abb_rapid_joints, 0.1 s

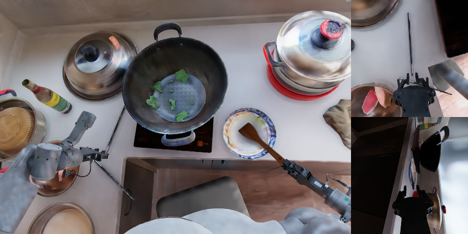R joints -77 13 42 -111 -84 -53 -43, 138 -341 50, 85 46 -26, 25 8 96, 35. L joints -96 70 108 -110 -92 60 3, 397 266 55, 22 -19 -96, -59 -81 2, 21. Camera 138 -55 873, 33 1 -94, -31 -94 -12
T_ROB_R: MoveAbsJ [-77.3,13.0,41.9,-111.3,-83.7,-52.7,-43.2], vmax, fine, tool0;
T_ROB_R: g_MoveTo 35.2;
T_ROB_L: MoveAbsJ [-95.6,70.5,108.1,-110.4,-91.7,60.3,3.2], vmax, fine, tool0;
T_ROB_L: g_MoveTo 21.3;

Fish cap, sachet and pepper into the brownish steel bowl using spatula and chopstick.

T_ROB_R: MoveAbsJ [-78.0,13.0,42.4,-111.1,-84.0,-52.9,-44.1], vmax, fine, tool0;
T_ROB_R: g_MoveTo 35.4;
T_ROB_L: MoveAbsJ [-96.1,70.6,107.7,-110.7,-92.1,60.9,3.2], vmax, fine, tool0;
T_ROB_L: g_MoveTo 21.5;
